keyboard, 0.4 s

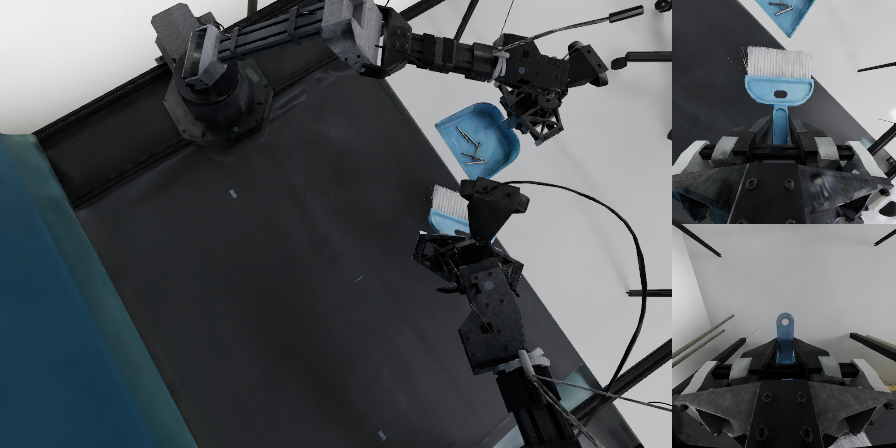R 377 770 361, 18 98 12, 50 2 -86, 22. L 206 661 70, 17 96 24, 95 -9 -31, 24. Camera 792, 0 98 18, 100 0 0

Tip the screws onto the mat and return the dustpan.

R> a9 r22 s19 e2 x22 L> d26 r5 s39 q11 x24
